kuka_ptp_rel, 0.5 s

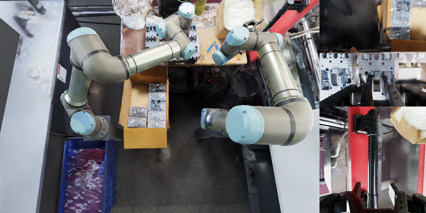R joints 86 -102 119 -17 -219 -179, 448 -529 379, 58 -82 0, 82 58 0, 55. L joints 31 -55 73 -108 -90 -58, 484 -124 140, 0 0 -100, 0 100 0, 20. Camera -143 21 1109, 24 -1 -97, -3 -100 0

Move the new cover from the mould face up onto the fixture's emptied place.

R: PTP_REL {A1 -2.70, A2 0.78, A3 -0.57, A4 -0.19, A5 -2.66, A6 -0.09}
R: GRIP(54.3)
L: PTP_REL {A1 0.02, A2 0.44, A3 0.82, A4 -1.24, A5 -0.01, A6 0.03}
L: GRIP(0.0)
